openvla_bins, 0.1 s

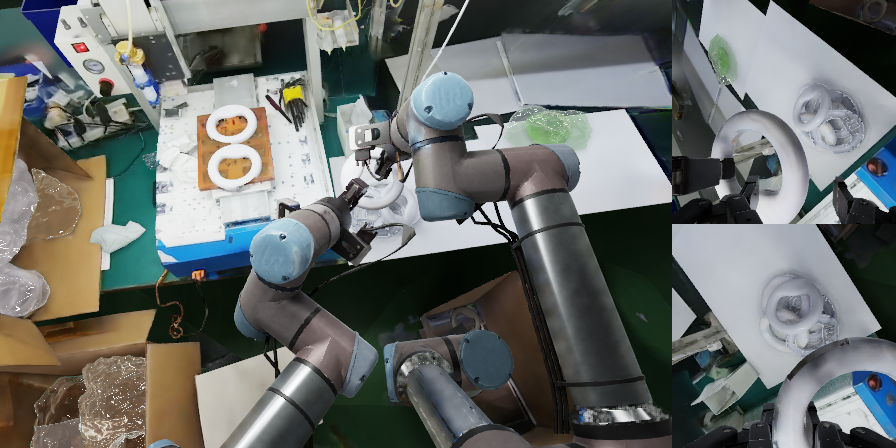R 104 -146 797, -13 5 99, -45 89 -10, 28. L 31 -43 757, 34 -27 90, -54 73 42, 63. Camera 1033, 0 -42 -91

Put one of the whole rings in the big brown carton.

127 129 124 128 128 128 0 128 128 128 128 128 128 150
